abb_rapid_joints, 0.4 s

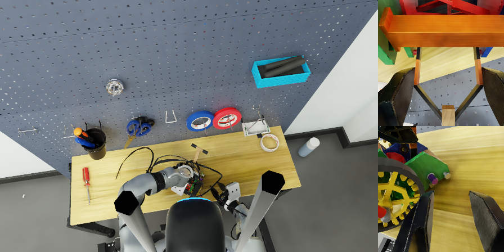R joints -3 -4 -7 26 9 -7 40, 251 -109 49, 78 52 -35, 42 -85 -32, 35. L joints -75 27 -91 20 80 -25 -29, 317 -16 85, 44 -29 -85, 55 83 0, 64. Camera 6 17 1128, 43 -3 -90, -4 -100 1
T_ROB_R: MoveAbsJ [-2.6,-3.5,-7.2,25.6,9.2,-6.5,39.6], vmax, fine, tool0;
T_ROB_R: g_MoveTo 34.5;
T_ROB_L: MoveAbsJ [-75.2,27.0,-91.0,19.7,79.6,-25.1,-29.3], vmax, fine, tool0;
T_ROB_L: g_MoveTo 63.5;

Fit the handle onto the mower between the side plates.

T_ROB_R: g_MoveTo 34.6;
T_ROB_L: MoveAbsJ [-75.1,27.0,-91.0,19.7,79.6,-24.9,-29.4], vmax, fine, tool0;
T_ROB_L: g_MoveTo 78.5;
